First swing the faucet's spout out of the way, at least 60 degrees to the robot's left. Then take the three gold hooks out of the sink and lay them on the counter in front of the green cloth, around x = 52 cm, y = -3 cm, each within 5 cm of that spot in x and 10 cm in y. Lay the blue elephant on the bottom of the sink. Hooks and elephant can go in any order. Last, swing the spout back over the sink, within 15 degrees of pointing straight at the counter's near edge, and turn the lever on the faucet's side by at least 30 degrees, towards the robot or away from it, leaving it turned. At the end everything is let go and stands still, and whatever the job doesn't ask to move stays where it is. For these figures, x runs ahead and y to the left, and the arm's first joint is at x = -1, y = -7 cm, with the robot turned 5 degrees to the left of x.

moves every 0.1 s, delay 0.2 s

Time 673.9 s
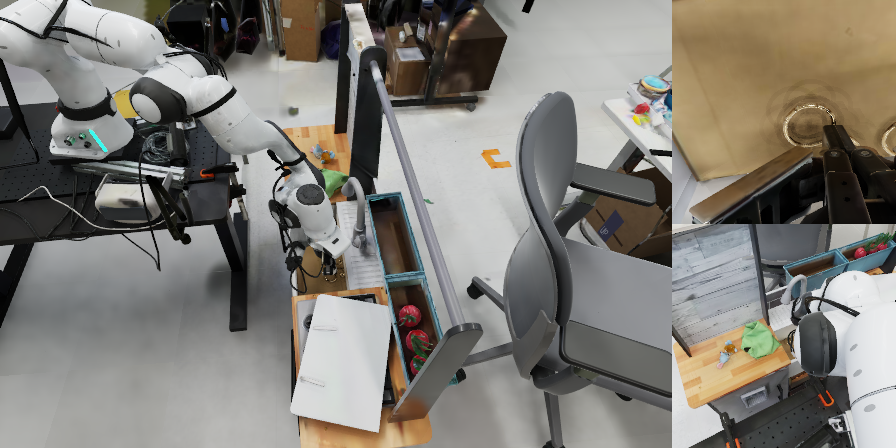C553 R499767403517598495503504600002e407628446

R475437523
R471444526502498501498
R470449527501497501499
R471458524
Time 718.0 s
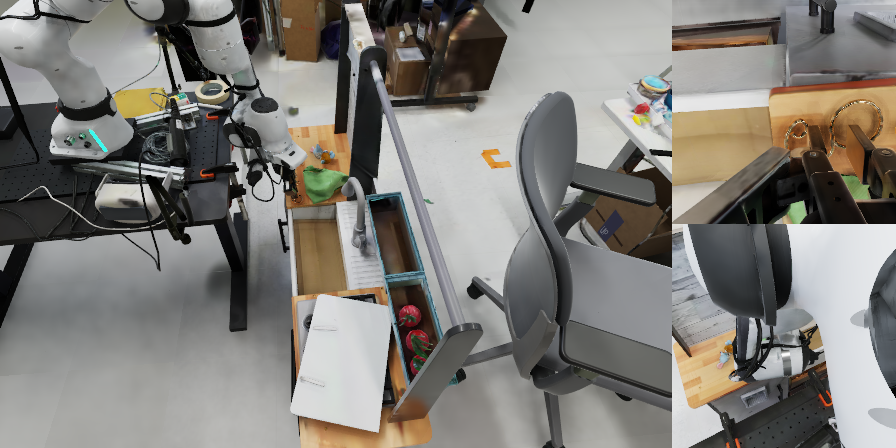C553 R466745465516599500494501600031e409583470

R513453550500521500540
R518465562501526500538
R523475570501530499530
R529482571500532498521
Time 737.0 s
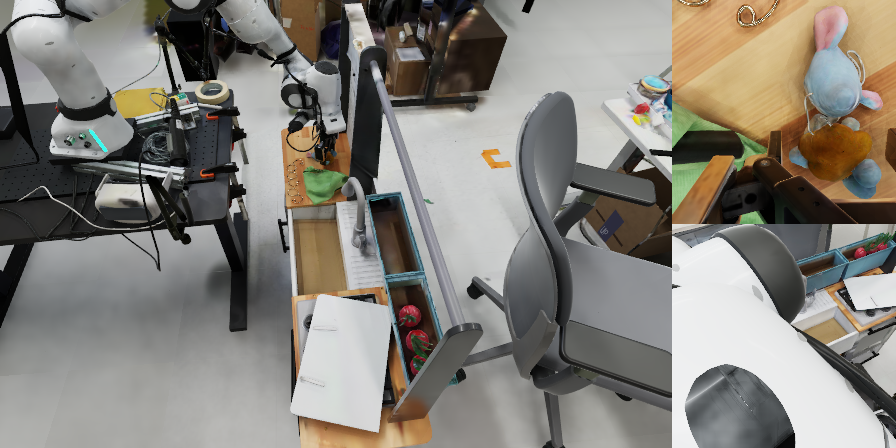C553 R492746506500600500539500592070e409600500

hold
hold
hold
hold
hold
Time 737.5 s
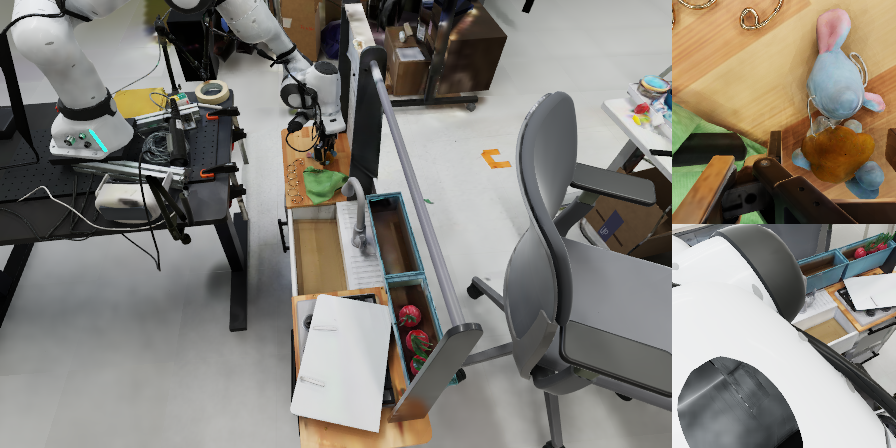C553 R492746506500600500540500592070e409599500

hold
R501500500500500500460
R501500500500500500460
R501500500500500500460
R500500500500500500460
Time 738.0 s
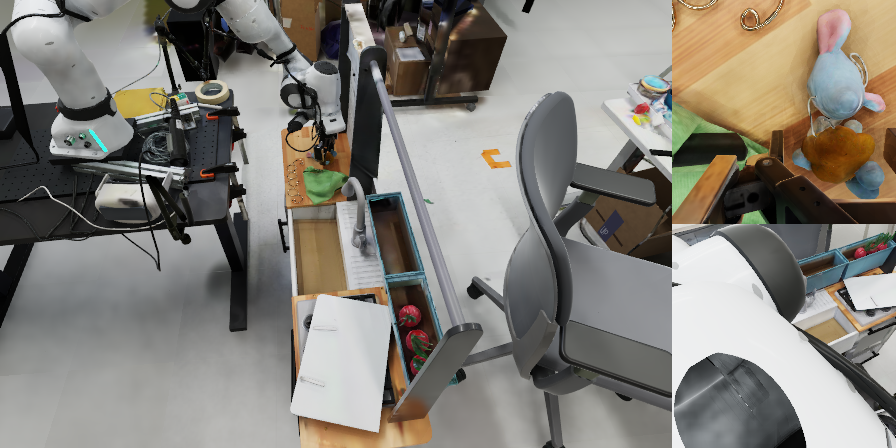C553 R492746506500600500540500592059e409599500

R500500500500500500460
R500500500500500500460
R500500500500500500460
R500500500500500500460
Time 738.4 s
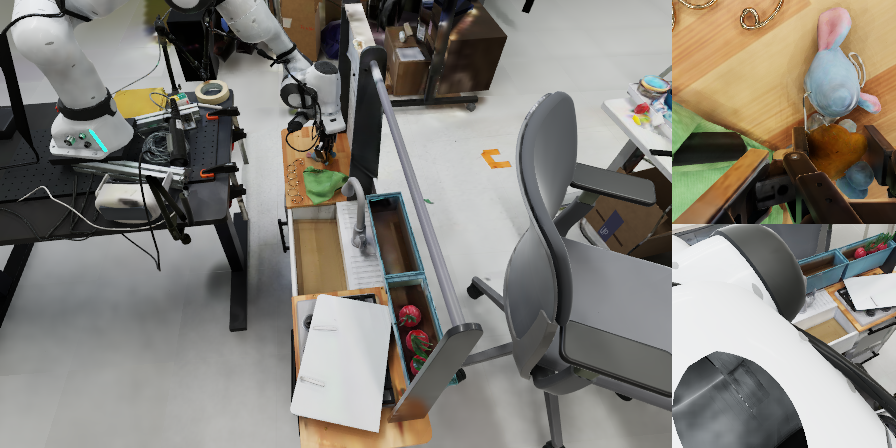C553 R492746506500600500540500592041e409599500

R500500500500500500460
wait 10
R500493500
R500486500
R499472499
R496460498
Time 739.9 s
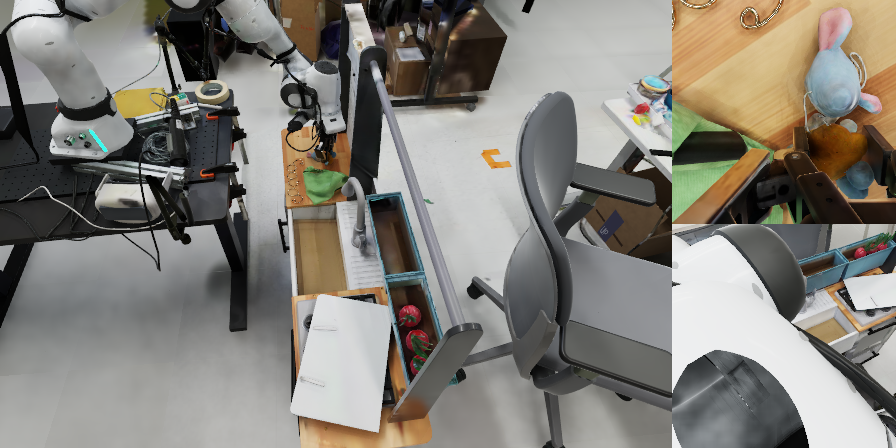C553 R492745506500600500540500592041e408597500

R489452493
R483448488
R478454484
R475462482
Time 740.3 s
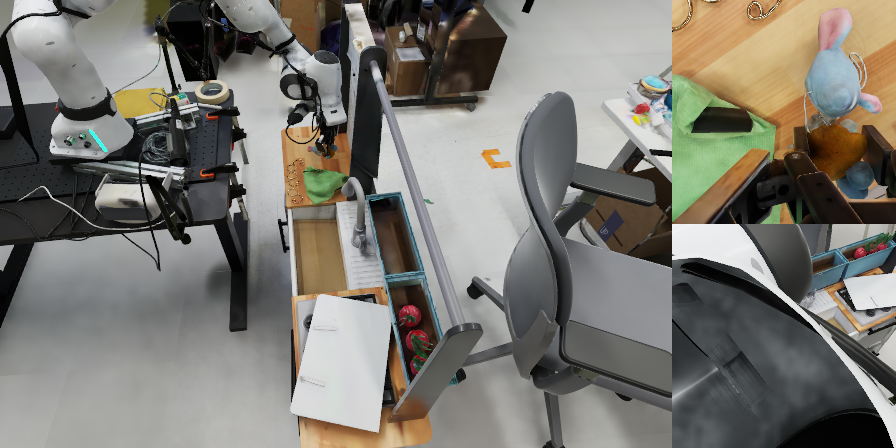C553 R492734505501600500540500592041e407589499

R477473485
R481481489
R488489494
R494494497
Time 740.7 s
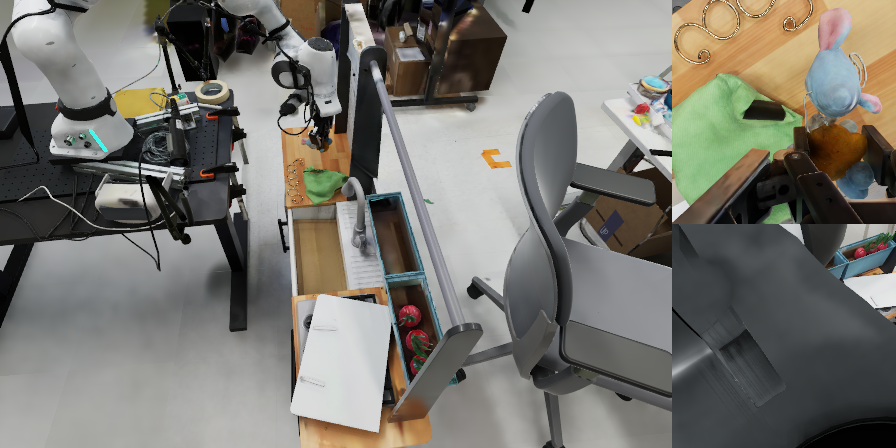C553 R487724500499600500540500592041e403579498

R498497499
R501498500
R503499500
R503499500
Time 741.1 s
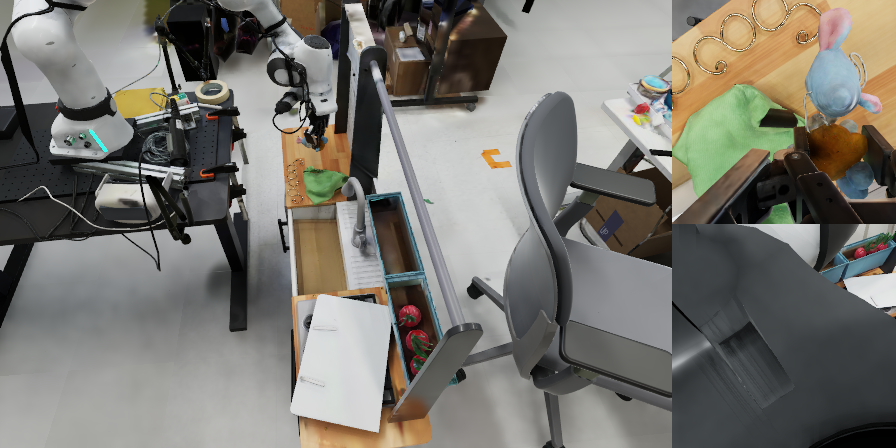C553 R485723499498600500540501592041e402576497

R502499501
hold
hold
hold
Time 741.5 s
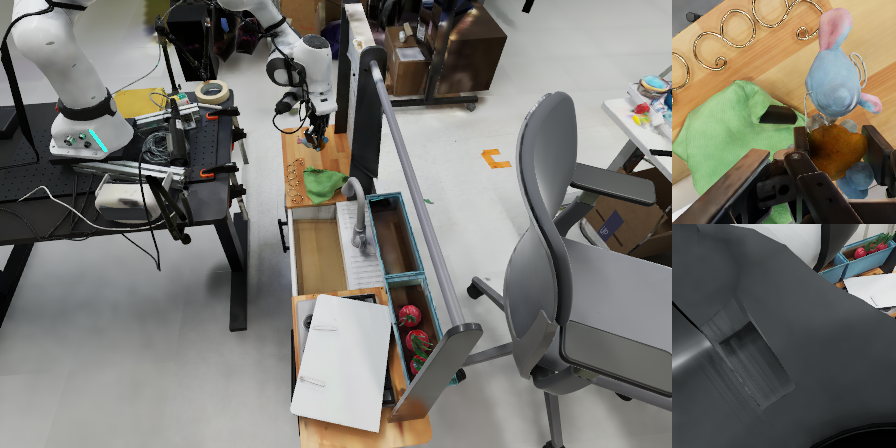C553 R485723499500600500540500592041e402576497

hold
R497501492
R493502483500498500490
R486503464500496500490
R481503448501495500490
R475503430501493501490
R471503421502492501490
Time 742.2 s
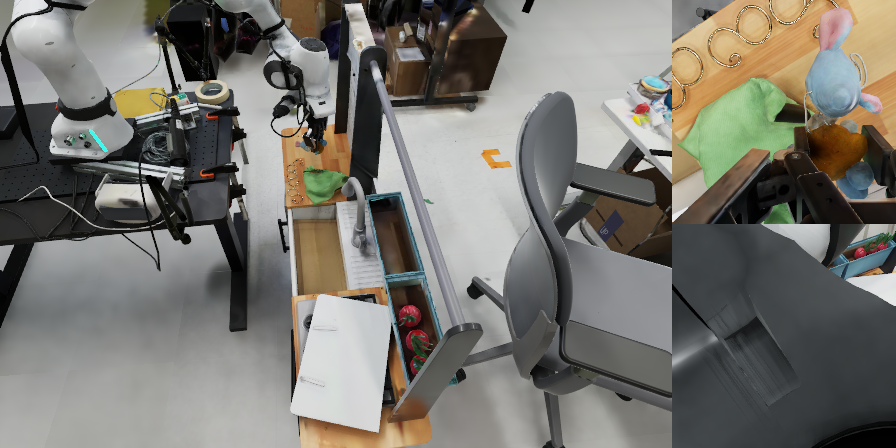C553 R483724491500600499536501593041e403575494

R477504415502492500490
R484505414502492500490
R500508416502493500490
R514511418502494500490
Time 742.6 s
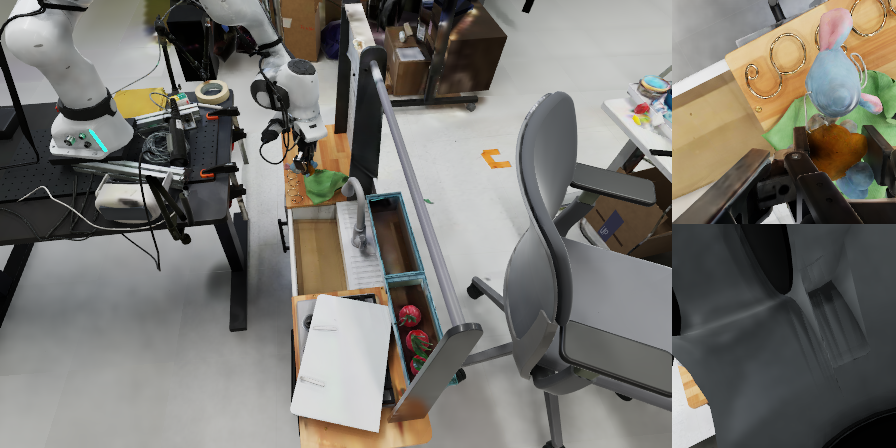C553 R476726465499600499528501596041e404573481

R529517422501495499490
R540524425501495500490
R541541437502496501490
R539555447502497501490
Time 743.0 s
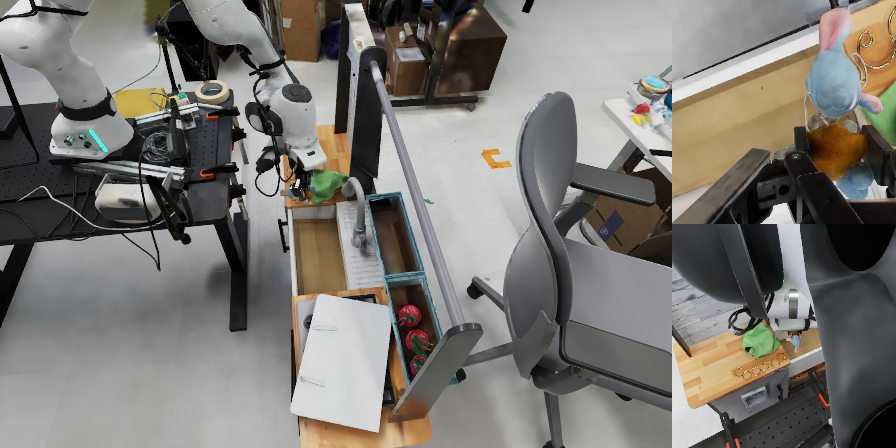C553 R479726439501600498523501597040e406576467

R530572464502498501490
R523585477
R518586488
R515583494
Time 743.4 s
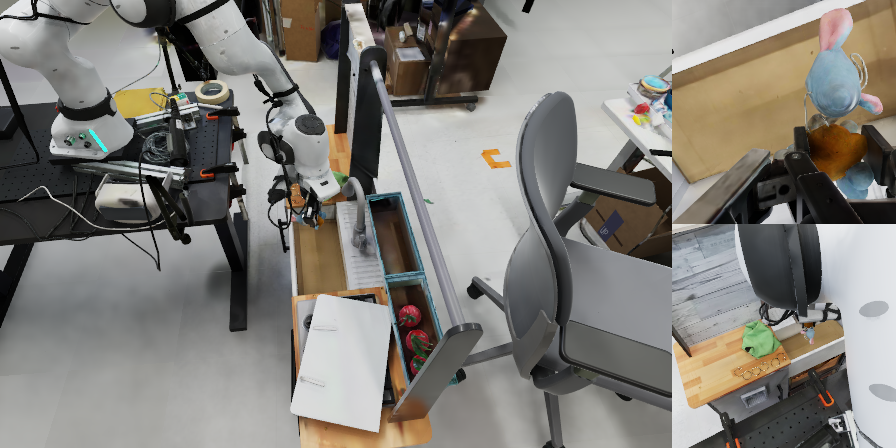C553 R485739425500600499520501598040e410591459

R514570496
R514559496
R513546495
R511538496
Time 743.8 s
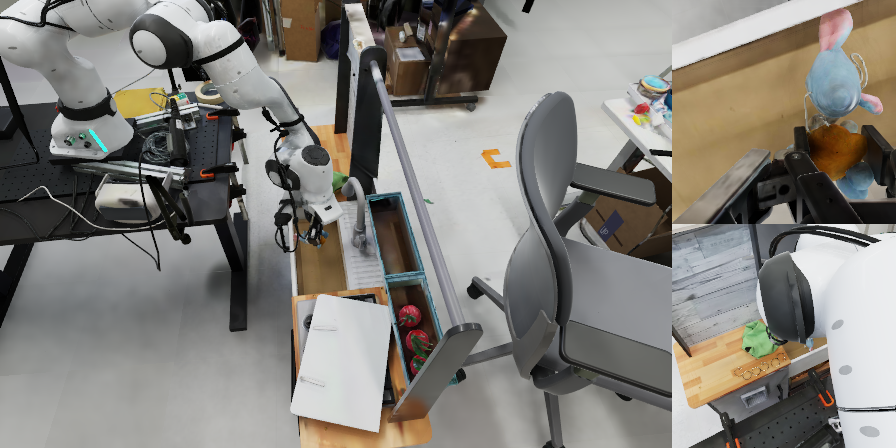C553 R486759425499600499519501598040e413609456

R509527497
R507519498
R505514499
R504511499
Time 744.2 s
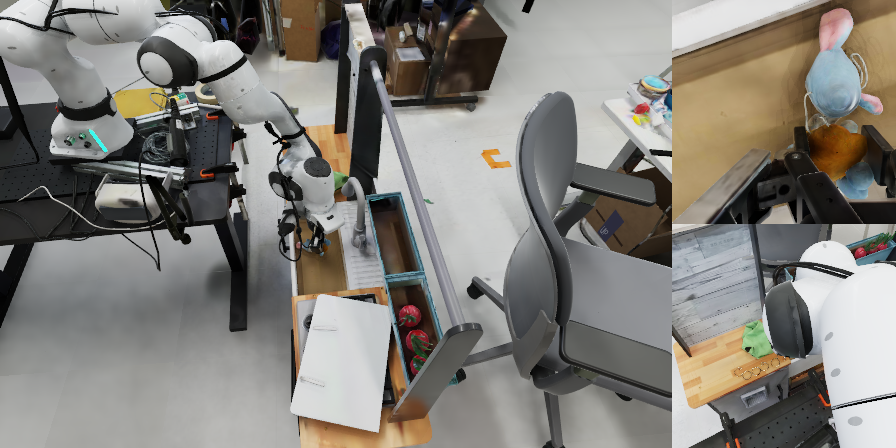C553 R488766424500600499518501598040e412618455

R505508498
R507504498
R506502499
R505501500
